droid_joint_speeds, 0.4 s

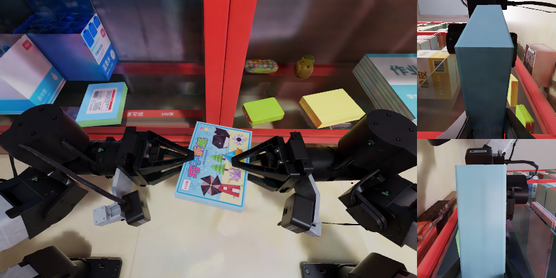R joints 31 64 31 31 -61 -90, 177 -41 105, -4 100 -1, 3 1 100, 26. L joints -29 64 31 32 61 90, 186 47 106, 0 -100 -1, -1 1 -100, 25. Camera 62 7 375, 52 1 -85, 2 -100 0

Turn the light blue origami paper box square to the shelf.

[0.00, 0.01, -0.01, 0.04, 0.00, 0.02, 0.88, -0.01, -0.01, -0.03, 0.02, -0.03, 0.00, 0.35]
